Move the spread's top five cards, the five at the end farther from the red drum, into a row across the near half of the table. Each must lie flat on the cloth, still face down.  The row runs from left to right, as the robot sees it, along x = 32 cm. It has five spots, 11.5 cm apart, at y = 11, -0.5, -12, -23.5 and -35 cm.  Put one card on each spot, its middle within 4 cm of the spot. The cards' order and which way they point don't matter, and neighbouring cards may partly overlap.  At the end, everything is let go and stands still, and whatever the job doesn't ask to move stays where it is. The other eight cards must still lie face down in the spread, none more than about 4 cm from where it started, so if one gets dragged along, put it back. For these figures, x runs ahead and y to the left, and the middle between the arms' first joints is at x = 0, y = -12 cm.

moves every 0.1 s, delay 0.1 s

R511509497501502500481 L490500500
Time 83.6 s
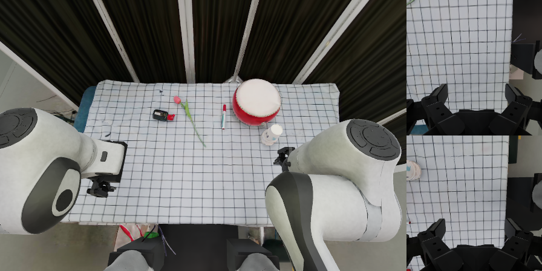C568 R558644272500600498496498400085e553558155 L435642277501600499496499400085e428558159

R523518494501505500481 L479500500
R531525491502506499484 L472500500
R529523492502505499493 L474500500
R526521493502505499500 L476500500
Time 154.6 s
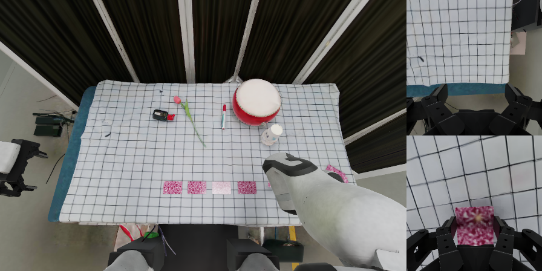C568 R588708278503599514480515403053e546556221 L378642278501600499496499400085e426554171

R466500503499499499490
R466500502499499499490
R465500502498499500490
R465499502
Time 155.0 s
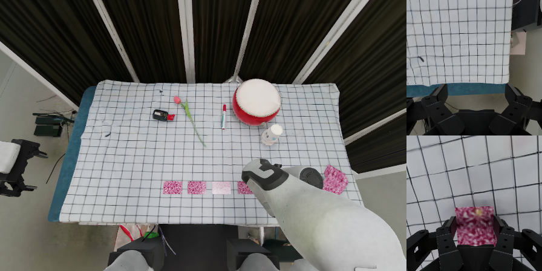C568 R573708279503599512482513402053e542555218 L378642278501600499496499400085e426554171

R467500501499499500490
R466500500499498500490
R466500500e476503490
R466500501498499500490e473504489
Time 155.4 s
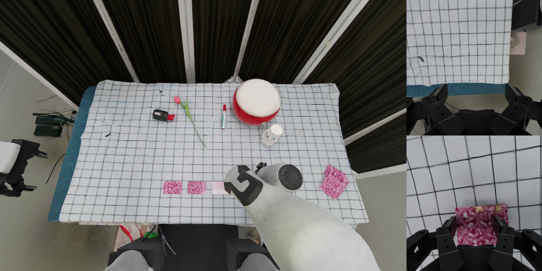C568 R559708280502599511484511402053e537555214 L378642278501600499496499400085e426554171

R466500501
R466500501498499500490
R467500499
R467500500498499500490
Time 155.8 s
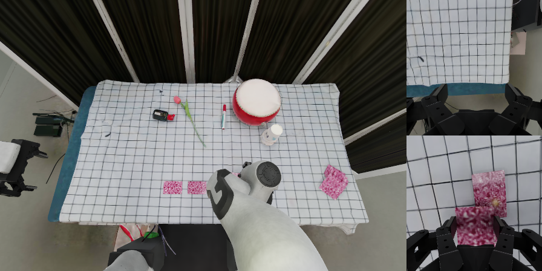C568 R544708280501600509486509401053e528557210 L378642278501600499496499400085e426554171

R465500500499498499490
R466501499
R466501499499499500490
R466501499498499500490
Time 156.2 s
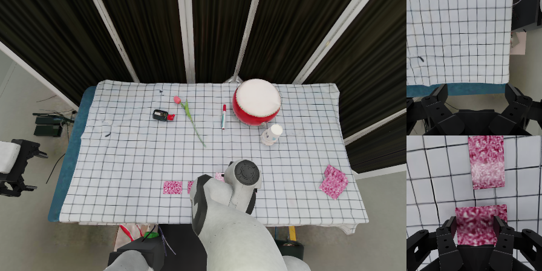C568 R529708280501600508489508401053e521558205 L378642278501600499496499400085e426554171

R466500500498499500490e479509486
R465500499499498499490e478509485
R464501498
R465501498499499500490
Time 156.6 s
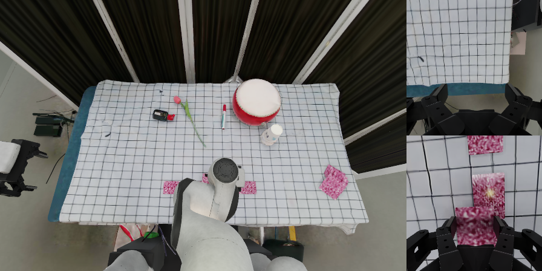C568 R514708280501600506492506401053e515561201 L378642278501600499496499400085e426554171

R467501498
R466500499498499500490
R465500498
R465501498499499500490
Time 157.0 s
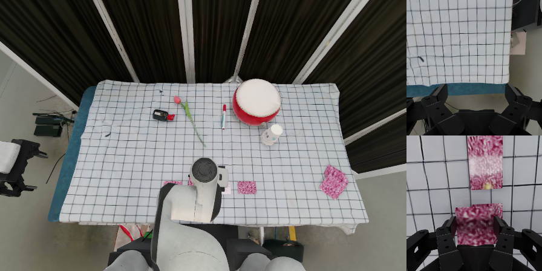C568 R499708279500600504493504400053e509564197 L378642278501600499496499400085e426554171

R466501498499498500490
R466502498
R465501498498499500490
R465502497
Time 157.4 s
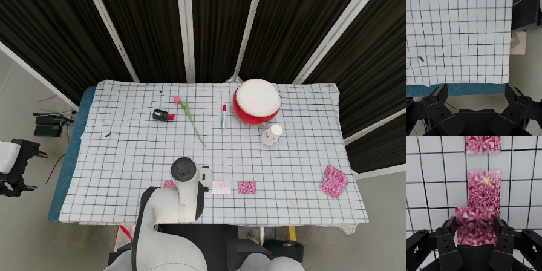C568 R485709278500600502496502400053e505567194 L378642278501600499496499400085e426554171

R465502497499498500490
R466502498
R465502497499499499490
R465502498
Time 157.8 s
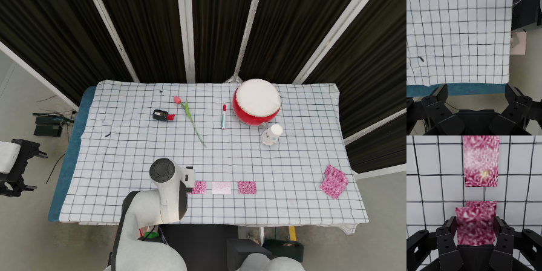C568 R470709277499600501498501400053e500571192 L378642278501600499496499400085e426554171

R465503498
R466504498
R467505497
R480503499
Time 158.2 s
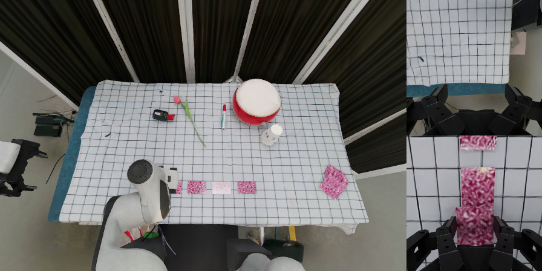C568 R455710275500600501498501400053e495576191 L378642278501600499496499400085e426554171

R485505499
R486506500
R480507499
R484507499
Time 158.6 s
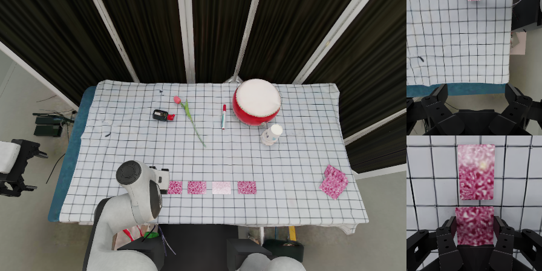C568 R448712275500600501499501400053e492580190 L378642278501600499496499400085e426554171

R490505499
R493505500
R494507500
R495508500
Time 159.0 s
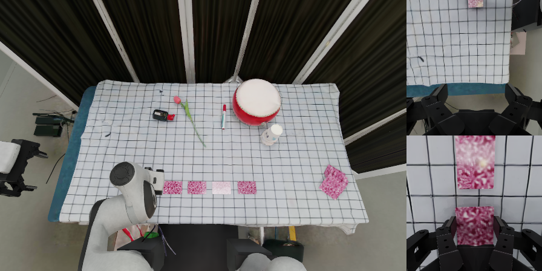C568 R444714275500600501498501400053e489583190 L378642278501600499496499400085e426554171

R495507500
R496505500
R497506500
R499505500500500500514
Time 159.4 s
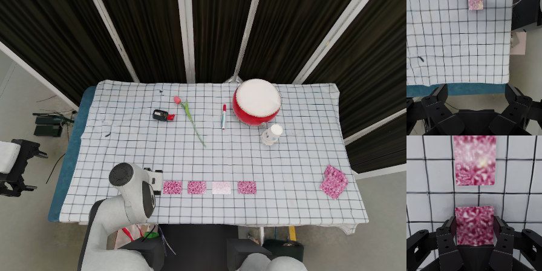C568 R443716275500600500498500400053e488585191 L378642278501600499496499400085e426554171

R499502500500500501513
R499500500500500501513
R499500500500500500505
hold
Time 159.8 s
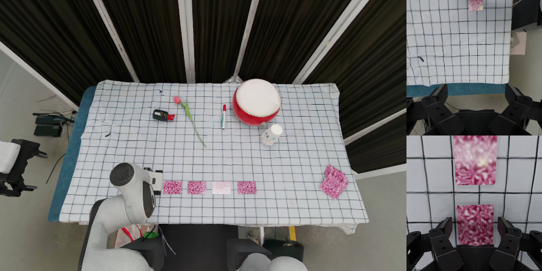C568 R442717275500600500498500400066e488585191 L378642278501600499496499400085e426554171

hold
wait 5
R500490500
R500480500
R500460499
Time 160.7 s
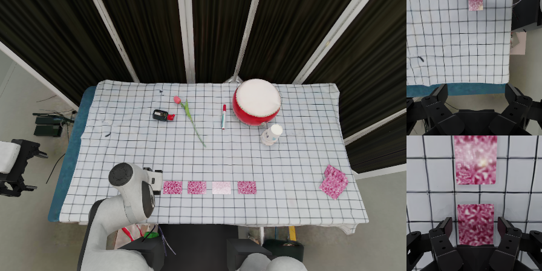C568 R442715275500600501498501400066e489584190 L378642278501600499496499400085e426554171

R502449498
R502442498
R502442497
R502450498
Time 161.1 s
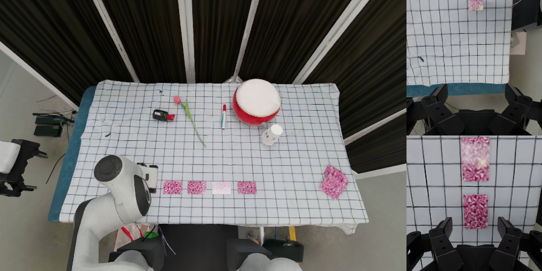C568 R442694275500600501498501400066e497574187 L378642278501600499496499400085e426554171

R502456498
R503472499
R502482499
R501494499
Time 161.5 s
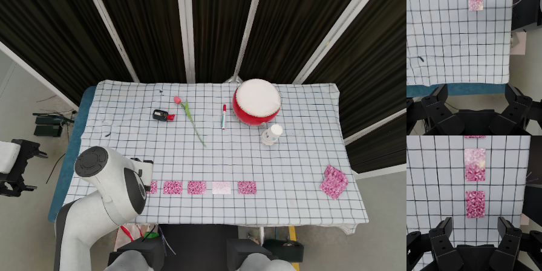C568 R442678275500600500498500400066e505567185 L378642278501600499496499400085e426554171

hold
hold
hold
hold
